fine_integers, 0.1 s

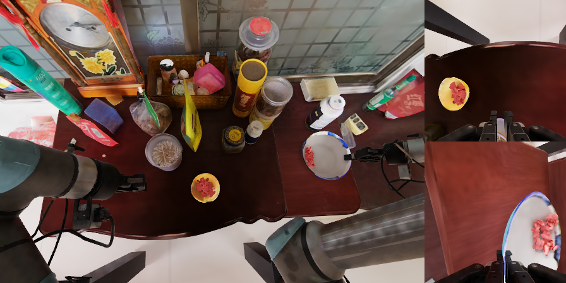R 397 -635 155, 12 67 -73, 14 72 68, 4. L 309 84 376, 0 -32 -95, 0 95 -32, 13. Camera 227 -82 939, 32 -5 -95, -7 -100 3
39686,-63544,15452,2639,28537,11250,371,30879,8389,37615,5,30979,-5163,1285

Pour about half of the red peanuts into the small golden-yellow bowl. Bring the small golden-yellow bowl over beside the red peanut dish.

40199,-63505,13476,2598,28553,11226,38,30921,8390,37717,-3,30976,-5174,1270
